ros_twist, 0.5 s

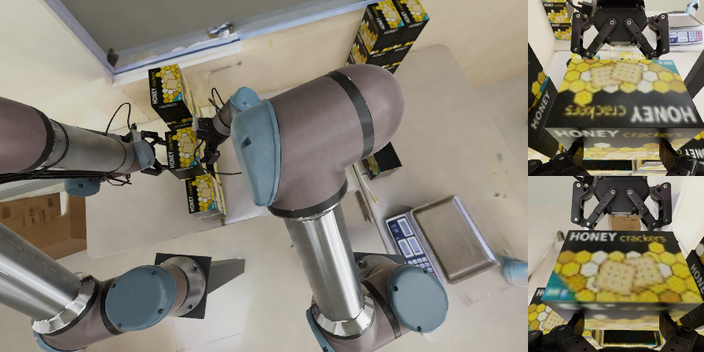R 435 259 353, -13 62 -77, 98 21 0, 88. L 413 363 356, 13 -62 -77, -98 -20 0, 88. Camera 83 1 1175, 29 4 -96, -1 -100 -4

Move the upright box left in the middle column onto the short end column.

right_twist: {linear: {x: -0.056, y: -0.012, z: 0.000}, angular: {x: 0.00, y: 0.00, z: 0.00}}
right_gripper: {position: 0.088}
left_twist: {linear: {x: -0.056, y: -0.012, z: -0.001}, angular: {x: 0.00, y: 0.00, z: 0.00}}
left_gripper: {position: 0.088}
